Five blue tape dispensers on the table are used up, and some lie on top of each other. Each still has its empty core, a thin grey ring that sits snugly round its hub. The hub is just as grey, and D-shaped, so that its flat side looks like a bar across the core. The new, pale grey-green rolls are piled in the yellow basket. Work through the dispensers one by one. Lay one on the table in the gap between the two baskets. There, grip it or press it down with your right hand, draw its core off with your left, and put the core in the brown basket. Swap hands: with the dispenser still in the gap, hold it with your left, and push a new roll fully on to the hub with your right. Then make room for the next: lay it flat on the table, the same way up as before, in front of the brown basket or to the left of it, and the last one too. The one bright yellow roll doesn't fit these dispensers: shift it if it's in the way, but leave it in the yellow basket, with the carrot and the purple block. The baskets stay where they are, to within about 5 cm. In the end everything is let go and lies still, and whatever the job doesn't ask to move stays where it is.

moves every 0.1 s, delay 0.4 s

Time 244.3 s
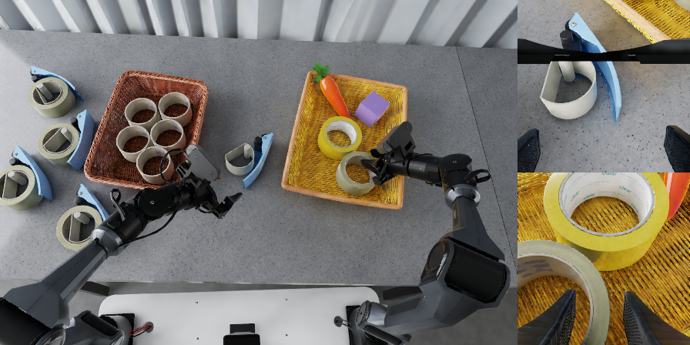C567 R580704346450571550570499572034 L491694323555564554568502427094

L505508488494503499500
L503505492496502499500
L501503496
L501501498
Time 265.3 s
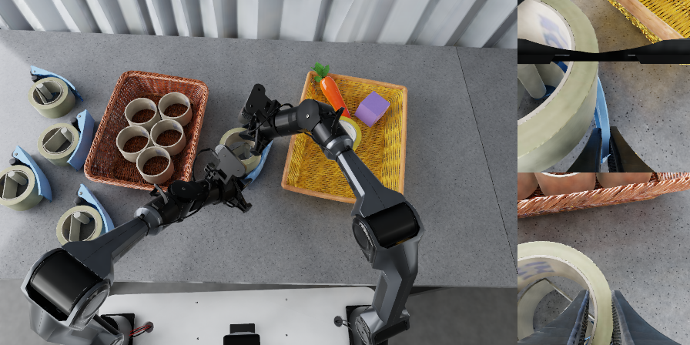C567 R500694357436572525535499594015 L504708329556566550569496427005

R500517503
R500517503
R499516503
R499514502
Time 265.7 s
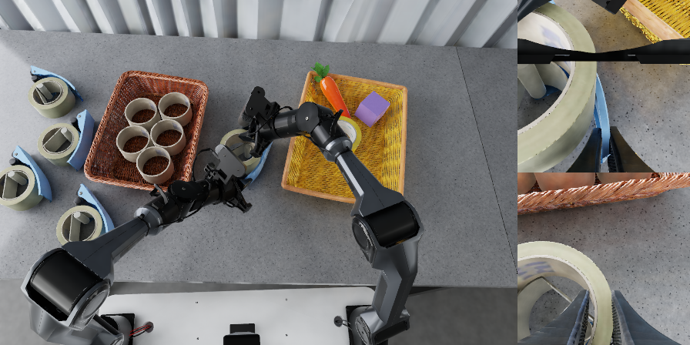C567 R500697357435572525534498594015 L504708329556566550569496427005

R499511501
R500509500
R500508500
R500508500
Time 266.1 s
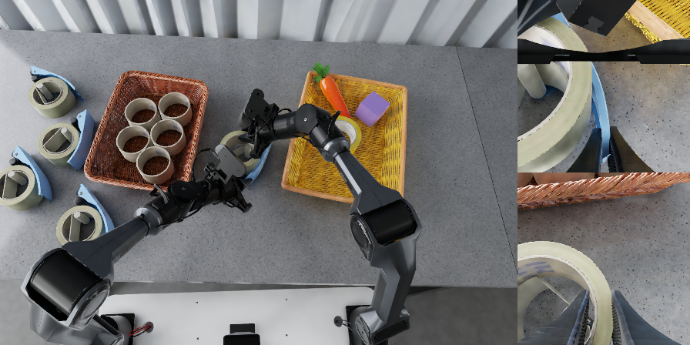C567 R500699358435572525534498594015 L504708329556566550569496427005

R499508500
R500507500
R500505500
R500502500
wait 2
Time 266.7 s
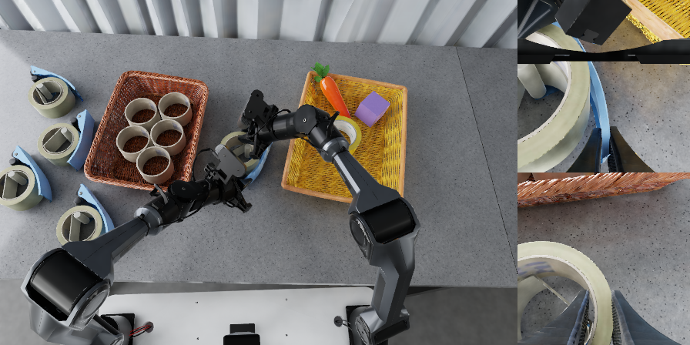C567 R499701358435572524534499594015 L504708329556566550569496427005

hold
R500500500500501500514
R500500500500501500505
hold
hold
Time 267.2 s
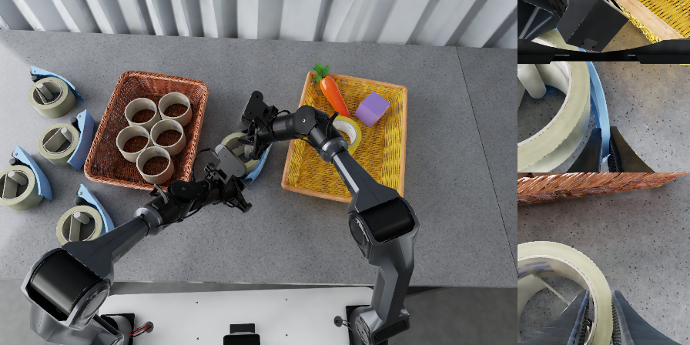C567 R499702358435572524534499594015 L504708329556566550569496427005

R501501498
hold
hold
R501492502
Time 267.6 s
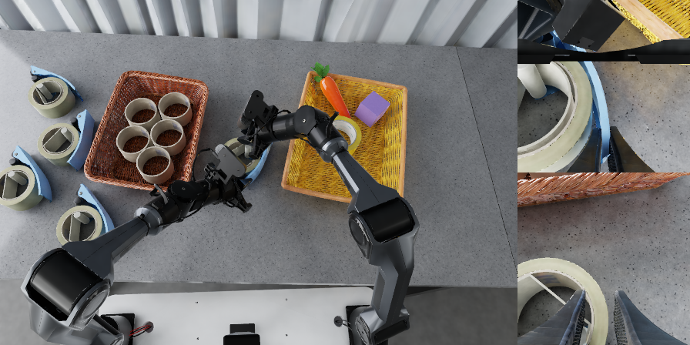C567 R499702358435572525535499594020 L504708329557566550569496427005

R503485504
R504491507
R507500508
R507517507
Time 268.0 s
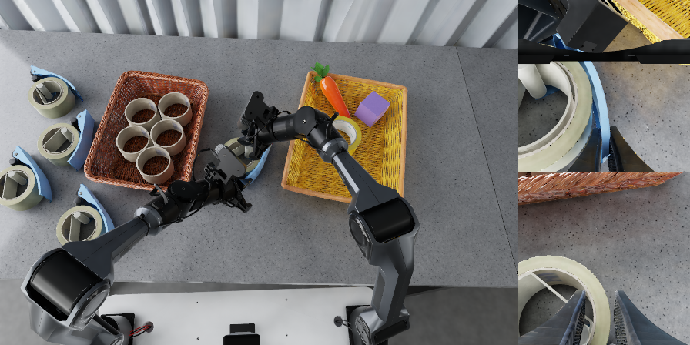C567 R499702358435572525535500594020 L504708329557566550569496427005

R505530504
R502530502
R502525502
R501514502
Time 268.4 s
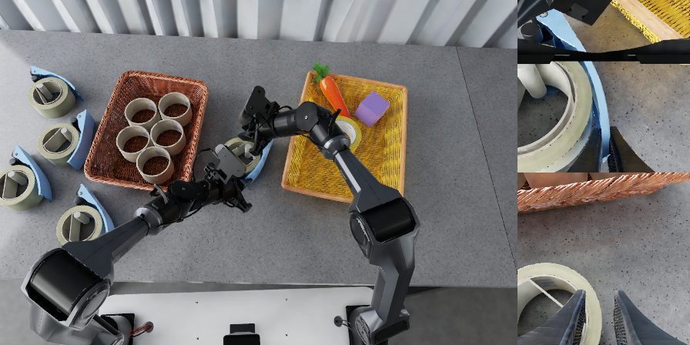C567 R500700360435572526536499593020 L504708329557566550569496427005

R502514500
R505504499
R507493498
R514486495498499498500
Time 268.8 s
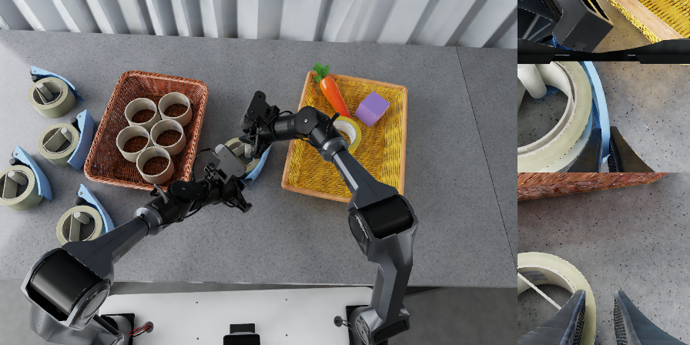C567 R500704360434570527535498594020 L504708329557566550569496427005

R521479492
R520478493
R516483494
R510493495
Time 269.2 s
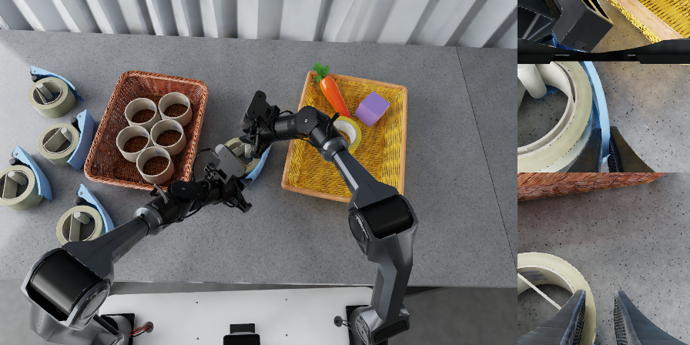C567 R501703360435572525536499593020 L504708329557566550569496427005

R506500496
R504503497
R503504498
R503504498
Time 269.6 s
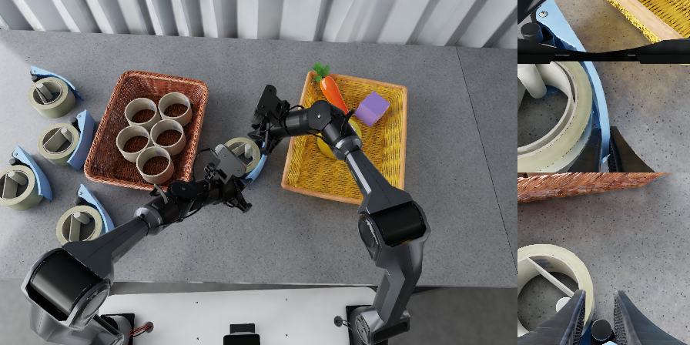C567 R506696359435571527536498593020 L504708329557566550569496427005

R503503498
R503503498
R502502499
hold
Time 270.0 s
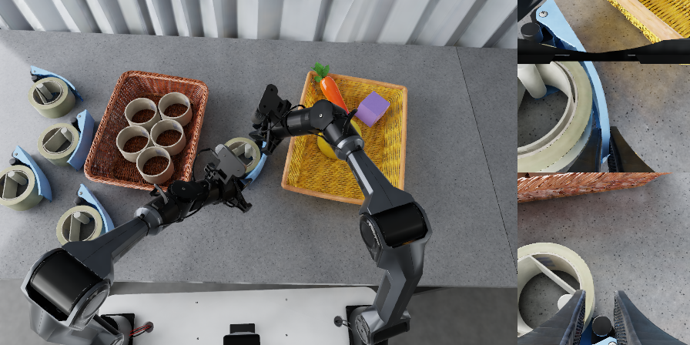C567 R507696359435571526535498594020 L504708329557566550569496427005

hold
hold
hold
R508496497500504499500 L499490504503499500495
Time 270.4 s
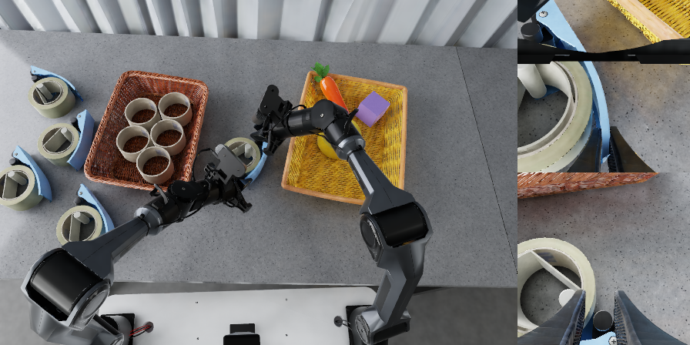C567 R507696358435572525535499594020 L504708329557566550569496427005

R517492493499509499500 L498480508505498500495
R525487490499513499500 L495475507505497500495
R529484491501515500500 L494471507505497499495
R529484493501516500500 L490474495503498498495
R528486493501516499500 L487478482502500497495
R526488494501515499500 L483485472
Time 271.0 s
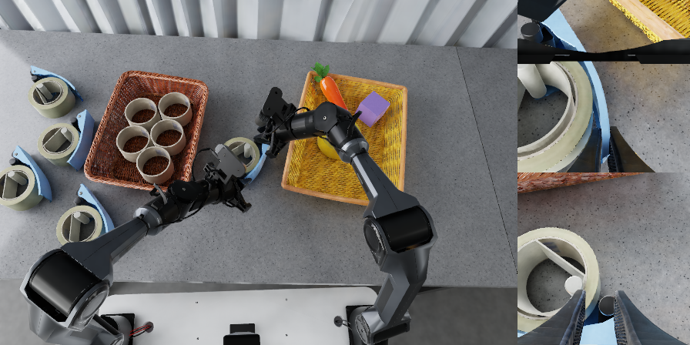C567 R511696356437573526539500592020 L504707329556566550569498427005

R525489495501514499500 L481491468500500499495
R523491497501513500500 L480494468499500499495
R522492498502512500500 L479494468
R518494500502510499500 L478496468499500499495
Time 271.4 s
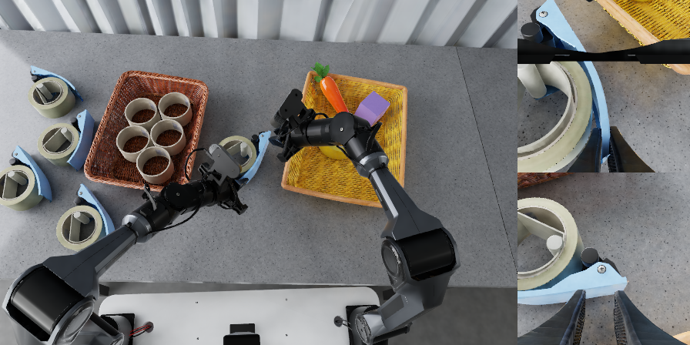C567 R521689351444574536555500584020 L500701323557564550568497427005

R516495501502509499500 L477498469
R512498503502507499500 L476499470499500500495
R509499505502505499500 L475501472
R506501507502504499500 L472502474498498500496
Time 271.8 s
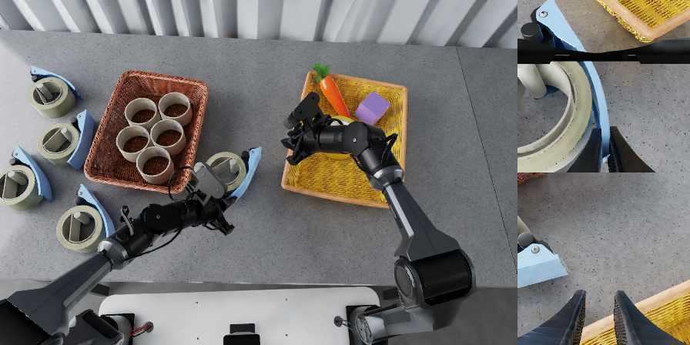C567 R528686348448574543564501577020 L494699311559564549567495426005

R504502508502503499500 L470503476498497500496
R504503508502502499500 L468504479498496500496
R503503508502502499500 L467506481498496500496
R503502508502502499500 L464508486497495499496
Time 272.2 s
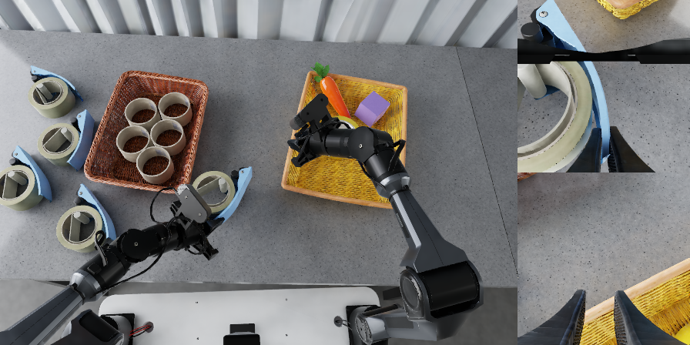C567 R530684347450574545568501574020 L487698298561564546565493424005

R502502507 L463508489497494499496
R501503505 L464509493498493499496
R500504503 L466510495498493499496
R500503502 L470512498497493497496
